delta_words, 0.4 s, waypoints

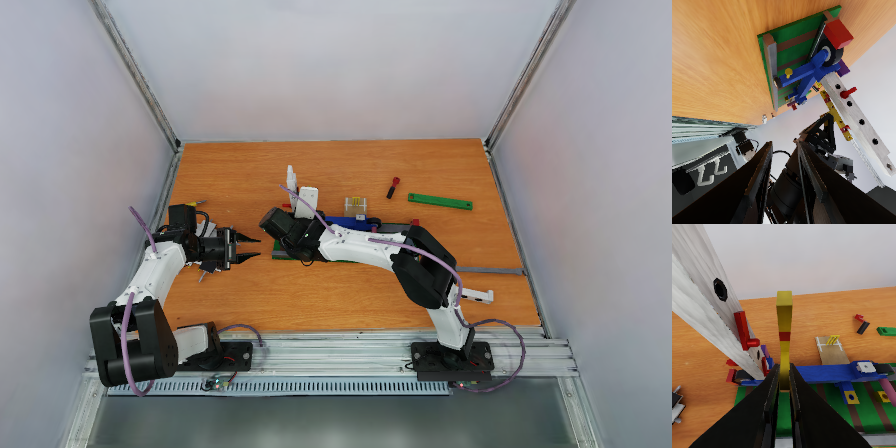R -73 786 525, 6 46 88, 100 2 -8, 7. L -208 794 412, 81 50 30, -2 -49 87, 27. Camera 944, 0 85 52, 100 0 0

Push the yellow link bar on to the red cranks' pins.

R left 5 down 8 near 5 tipnear 2 ccw 2 tipright 1 close 7 L right 2 up 21 away 1 tipaway 18 ccw 6 tipleft 2 open 1
